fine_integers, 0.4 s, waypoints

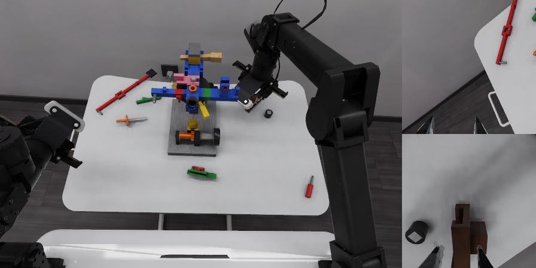R 479 -175 74, 0 -1 -100, 68 73 -1, 28. L 302 318 185, 89 9 -45, -27 -69 -67, 34. Camera 0 -1 700, 48 -2 -88, 1 -100 3
47933,-17509,7438,11450,29229,-129,2829,30225,31832,18544,-21648,8521,-12748,3403

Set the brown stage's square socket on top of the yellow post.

47930,-17323,6484,11447,29248,-51,2938,30245,31818,18568,-21652,8520,-12781,3424
